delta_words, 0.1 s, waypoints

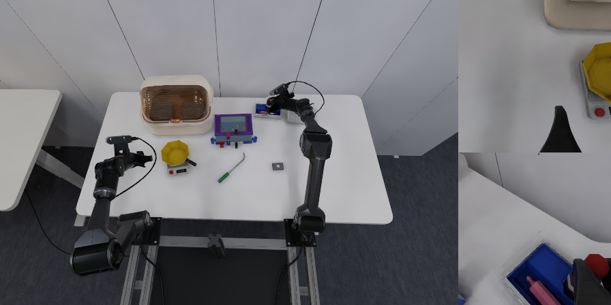R 196 988 799, -50 58 64, 79 0 61, 17. L -377 851 420, -5 81 59, 100 0 9, 45. Camera 1079, -1 89 45, 100 2 0

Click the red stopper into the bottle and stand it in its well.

R right 1 down 12 tipaway 0 close 17 L down 1 tipnear 1 open 1
